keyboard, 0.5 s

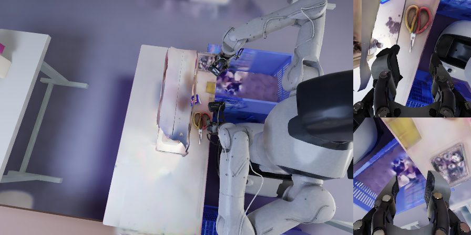R 252 1056 579, -11 98 -13, -73 0 68, 43. L 182 918 206, -13 90 41, 99 8 14, 44. Camera 1208, 0 97 25, 100 0 0

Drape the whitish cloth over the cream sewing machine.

-
